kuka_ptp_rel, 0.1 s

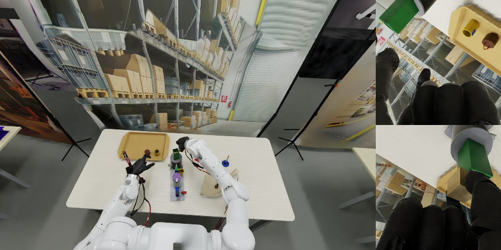R joints -33 -74 40 -80 -45 0 49, 575 30 261, -11 47 -88, -98 -22 1, 24, tips 14 -119 203, 15 -155 196, -3 -123 128, 10 -123 116, 29 -121 107. L joints 110 -47 -87 -121 13 15 9, 465 225 246, 55 -80 -26, 82 57 0, 44, tips -14 117 224, -9 168 206, -14 122 126, 0 125 114, 14 123 106. Camera -74 -20 1255, 66 1 -75, 5 -100 3

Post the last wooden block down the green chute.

R: PTP_REL {A1 0.17, A2 -0.47, A3 -0.15, A4 0.51, A5 0.04, A6 -0.22, A7 -0.19}
R: GRIP(18.1)
L: GRIP(46.6)
